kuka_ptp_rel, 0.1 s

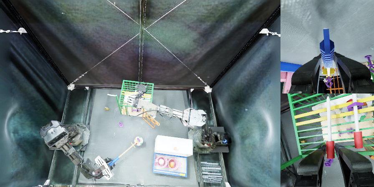R joints -14 25 -32 -24 79 94, 206 43 238, 45 19 -87, -21 -93 -31, 14. L joints -49 6 33 37 55 67, -166 168 64, 33 -38 -86, 76 65 0, 20. Camera -216 10 1234, 44 -1 -90, 1 -100 2

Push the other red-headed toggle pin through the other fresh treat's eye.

R: PTP_REL {A1 0.01, A2 0.29, A3 -0.26, A4 0.20, A5 -0.31, A6 -0.47}
R: GRIP(0.0)
L: GRIP(0.0)
